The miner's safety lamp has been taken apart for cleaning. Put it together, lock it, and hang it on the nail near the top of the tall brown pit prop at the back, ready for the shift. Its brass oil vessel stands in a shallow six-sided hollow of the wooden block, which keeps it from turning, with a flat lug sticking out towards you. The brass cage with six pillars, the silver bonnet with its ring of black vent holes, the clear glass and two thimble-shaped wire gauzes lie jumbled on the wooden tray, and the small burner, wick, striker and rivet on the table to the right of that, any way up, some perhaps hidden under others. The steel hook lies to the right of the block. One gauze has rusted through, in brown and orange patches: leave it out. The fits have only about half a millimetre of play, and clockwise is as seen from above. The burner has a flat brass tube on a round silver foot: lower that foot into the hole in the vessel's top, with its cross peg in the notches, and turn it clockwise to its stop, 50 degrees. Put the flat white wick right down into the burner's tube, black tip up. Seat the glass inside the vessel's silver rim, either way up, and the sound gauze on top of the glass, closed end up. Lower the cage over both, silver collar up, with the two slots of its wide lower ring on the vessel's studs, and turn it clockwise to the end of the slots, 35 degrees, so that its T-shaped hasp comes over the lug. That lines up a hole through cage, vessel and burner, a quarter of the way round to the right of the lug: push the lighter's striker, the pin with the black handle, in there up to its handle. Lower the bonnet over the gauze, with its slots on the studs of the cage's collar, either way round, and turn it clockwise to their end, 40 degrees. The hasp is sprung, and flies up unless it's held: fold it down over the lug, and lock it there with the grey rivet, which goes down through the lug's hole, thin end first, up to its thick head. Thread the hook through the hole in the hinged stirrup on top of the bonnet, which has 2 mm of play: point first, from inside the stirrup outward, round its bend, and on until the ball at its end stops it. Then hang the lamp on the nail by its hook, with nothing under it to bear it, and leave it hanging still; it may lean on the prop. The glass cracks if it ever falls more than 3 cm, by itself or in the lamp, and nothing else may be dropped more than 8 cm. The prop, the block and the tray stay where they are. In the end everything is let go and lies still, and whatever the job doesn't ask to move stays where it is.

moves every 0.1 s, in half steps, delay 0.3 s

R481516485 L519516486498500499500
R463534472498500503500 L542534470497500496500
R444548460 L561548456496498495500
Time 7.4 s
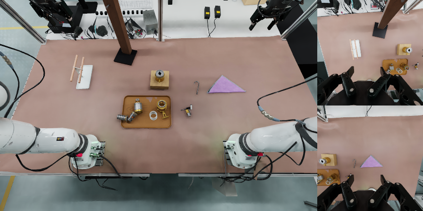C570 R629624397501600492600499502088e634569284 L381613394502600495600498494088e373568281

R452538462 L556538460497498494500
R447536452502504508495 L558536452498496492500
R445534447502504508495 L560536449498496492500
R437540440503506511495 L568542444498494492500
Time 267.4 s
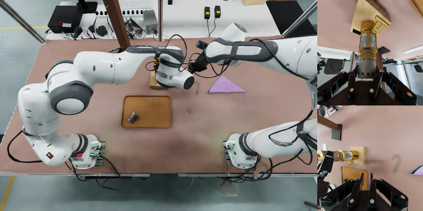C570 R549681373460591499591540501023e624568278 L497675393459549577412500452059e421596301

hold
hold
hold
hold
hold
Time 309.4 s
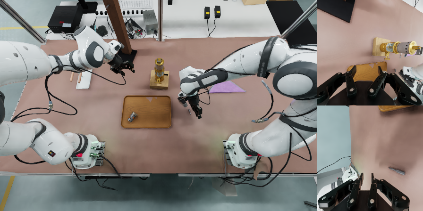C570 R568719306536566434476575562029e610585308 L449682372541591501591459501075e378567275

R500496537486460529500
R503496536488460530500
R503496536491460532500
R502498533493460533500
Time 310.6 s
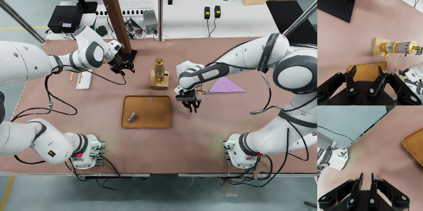C570 R559719316529573438415550518029e614588313 L449682372541591501591459501075e378567275

R514504528516460534500
R516504529518460533500
R522500522518470521500
R523502520518472517500
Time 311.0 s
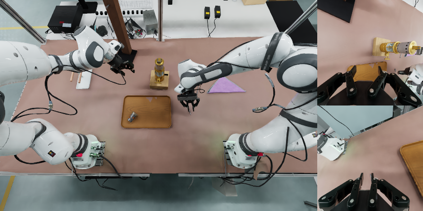C570 R555721320521579443404527502029e617587313 L449682372541591501591459501075e378567275

R524504518518472517500
R522506519518472517500
R523508517520470518500
R524510515521468521500
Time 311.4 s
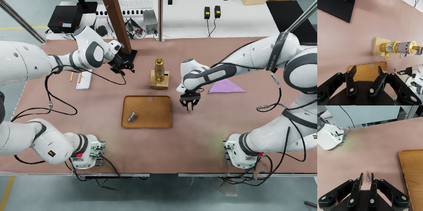C570 R553722322515584448401512491029e619585311 L449682372541591501591459501075e378567275

R524508514518472517500
R528502511517478507500
R531498510514486499500
R529496509514490496500
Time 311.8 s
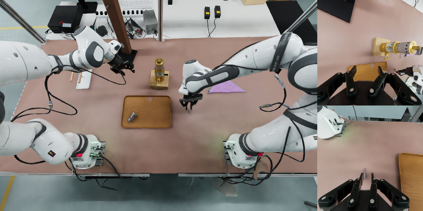C570 R552724323508588453402498480029e621584310 L449681372541591501591459501075e378567275

R528496511512492495500
R529496509512492495500
R526494507510494494500
R518494505507496495500
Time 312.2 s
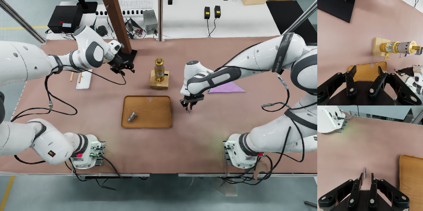C570 R552725323507589454403496477029e622583309 L449681372541591501591459501075e378567275

R508496502
hold
hold
R496504500
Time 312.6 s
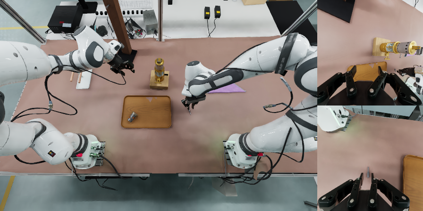C570 R556724324511591459404500473029e622581307 L449681372541591501591459501075e378567275

R496504500
R496504500
R496504500
R496504500
R496504500
R496504500
R496504500
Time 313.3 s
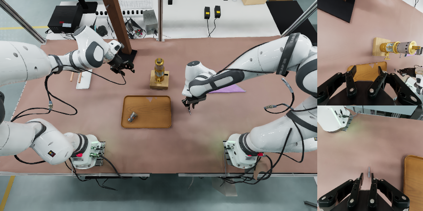C570 R556724324512591460404500473029e622580306 L449681372541591501591459501075e378567275

R495516497
R494526494
R495536493
R496538491
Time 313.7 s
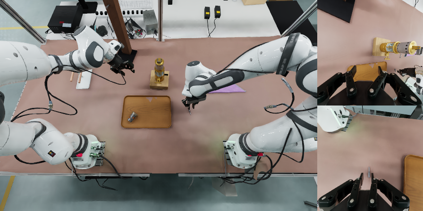C570 R556724324512591460403501474029e622581306 L449681372541591501591459501075e378567275

R498534492
R498526495
R497518496
R498510499
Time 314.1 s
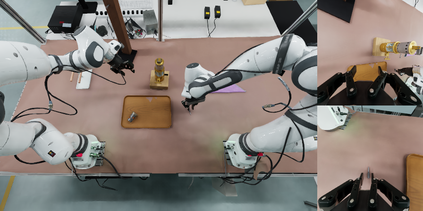C570 R556728323511591459403500474029e622582309 L449681372541591501591459501075e378567275

R498504499
hold
hold
R499504502
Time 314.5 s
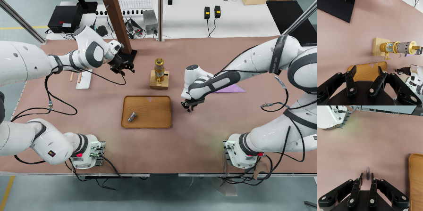C570 R556731323511590459403500474029e621584311 L449681372541591501591459501075e378567275

R500508500
R500510500
R499512497
R499512497
R499512497
R499510497500500500492
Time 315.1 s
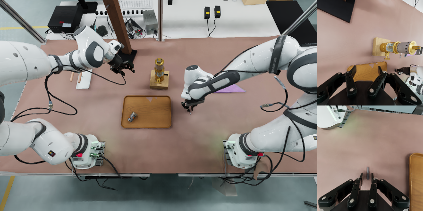C570 R556732323511591459403500474029e621585311 L449681372541591501591459501075e378567275

R499508497500500500492
R501506498500500500488
R500504500
hold
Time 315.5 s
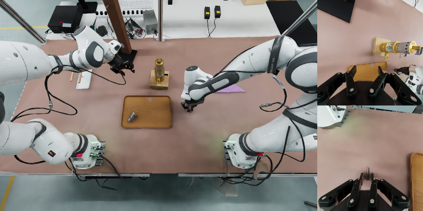C570 R556733322511591459403500474024e621585312 L449681372541591501591459501075e378567275

hold
hold
hold
hold
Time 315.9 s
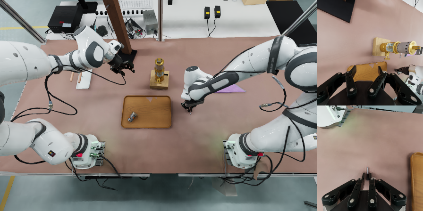C570 R556734322511591459403500474016e621586312 L449681372541591501591459501075e378567275

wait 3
R500500500500500500484
R500500500500500500484
R500500500500500500486
R500500500500500500491
R500500500500500500491
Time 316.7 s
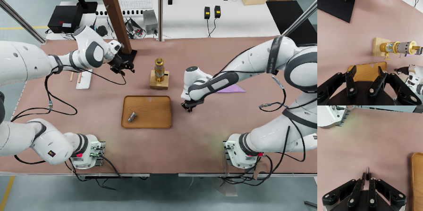C570 R556734322511591459403500474012e620586312 L449681372541591501591459501075e378567275

R500500500500500500491
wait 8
R500492500 L524508497507508488500
R500484500 L547516494515514476500
R500468500 L570522493523520467494
R500452500 L581530494528522463494
R502428501 L584534496532520463484
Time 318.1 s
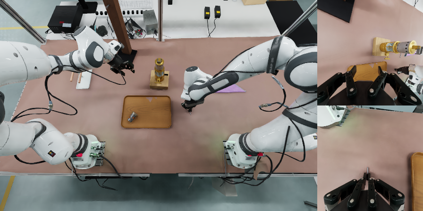C570 R556734322511591459403500474009e620586312 L449682372542591501591458499075e378567275

R507408499 L584538501534520464489
R515412518515502494491 L579540505535516467480
R524424536529500489491 L578542507535516469490
R526436549540500486491 L578542509537514470480
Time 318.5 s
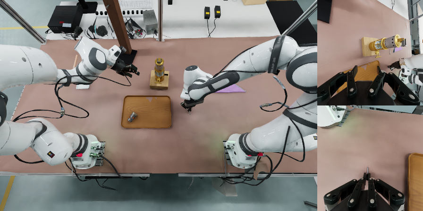C570 R554731323511591460404500474009e621584311 L460683369561579505579441483063e380567275

R528446552547498481491 L577540510537512470489
R522450560552494481491 L581538511538512468480
R514454565554492482491 L582538513538510468490
R505454569554492484491 L579540514540508469480
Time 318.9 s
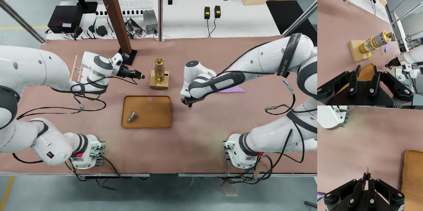C570 R555721330515595473404508475009e620578302 L472687367577563512562431463037e385569280

R500452571553490486491 L577542513540508469489
R490450572552490488491 L573548513542506470480
R480446573553488491491 L569552515542504470490
R466442577554486493491 L556558522530498480485
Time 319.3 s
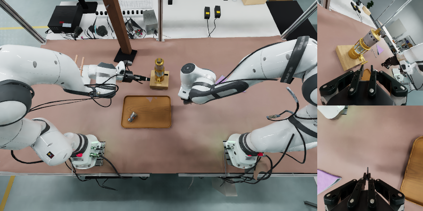C570 R554718339523597497406521475009e618576296 L481689366587548516548430448021e390571285

R457442577553486495491 L546564528519496490495
R448442574550486500491 L532556529510494499495
R441444570546486503491 L523544529506494501500
R457456554533490502491 L514532524504492500500
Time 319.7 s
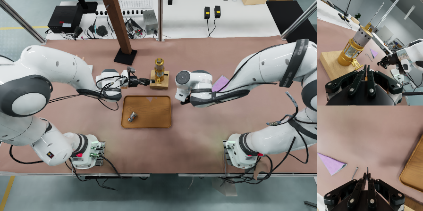C570 R550713349526593524409532475009e615575293 L490694364593531518535434434003e396575292

R451460548531490506491 L510524519503492499500
R442464550532488509491 L506522517503492499500
R446470543527490508491 L507522516504494500500
R437474540527490513492 L506522515503494502500
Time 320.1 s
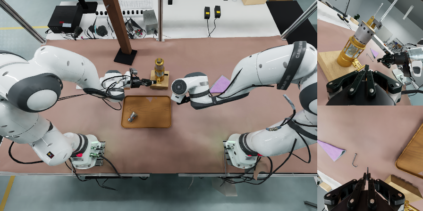C570 R540706359521585548410536476009e612575291 L493698366594530519534435433000e399578296

R427472542528490516492 L505522516503494502500
R433476538524492515491 L506522515502494501500
R427474537523492520492 L505518512
R421472539526490523492 L502512508
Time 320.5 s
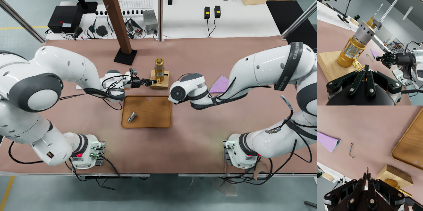C570 R531701364512577563409534476009e610576292 L493698366593529520535435432000e400579296

R433474534522492522491 L500504504
R430474532521494523492 L499496502
R423470533524494527491 L498494499
R433472529520496522492 L499494497
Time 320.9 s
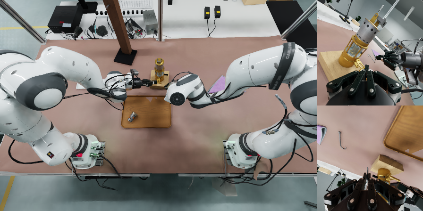C570 R520698369499569573407526474009e608578294 L494701368593530522536436433000e401581298

R429472529521498528491 L497494496
R431470530523498529491 L497494496
R445472529520500525492 L497494498
R450474527520502525492 L497494498
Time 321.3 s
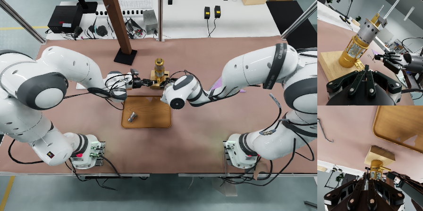C570 R510695371489561578405518473009e606580296 L494701368593529522536436433000e401581298

R455474528520502525492 L497494498
R458474527521504523492 L497494496
R470478525516504516492 L497496496
R484492521511504509492 L498498495
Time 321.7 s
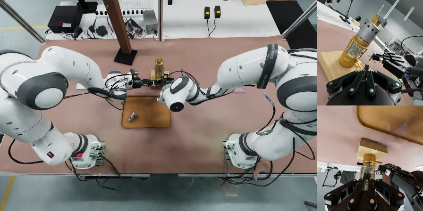C570 R500692373478550584404505472009e602582298 L494701368593530522536436433000e401581298

R494500519507504504492 L498500495
R501504519506504501492 L497502494
R501498519506504501492 L497502496
R502498517506504501492
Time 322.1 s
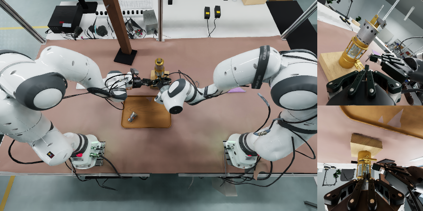C570 R497692374474545586404499472009e600584299 L494700369593530522537436432000e401580298

R500500516506504501492
R500498516507504499491
R502498517505504498492
R502498517505504498492
